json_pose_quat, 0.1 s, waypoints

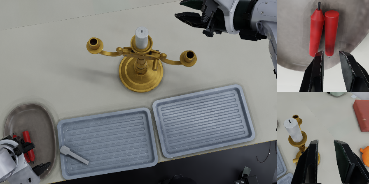R 403 -82 265, 49 72 -50, 82 -57 -1, 22. L 258 318 30, 33 12 -94, -34 94 0, 21. Camera 142 50 822, 22 -4 -97, -19 -98 0
{"right": {"position": [0.403, -0.082, 0.265], "rotation": [0.236, -0.767, -0.401, -0.442], "gripper": 0.022}, "left": {"position": [0.258, 0.318, 0.030], "rotation": [0.174, -0.172, 0.969, 0.030], "gripper": 0.021}}

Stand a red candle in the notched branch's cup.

{"right": {"position": [0.404, -0.082, 0.264], "rotation": [0.235, -0.769, -0.399, -0.440], "gripper": 0.023}, "left": {"position": [0.260, 0.319, 0.024], "rotation": [0.173, -0.172, 0.969, 0.030]}}
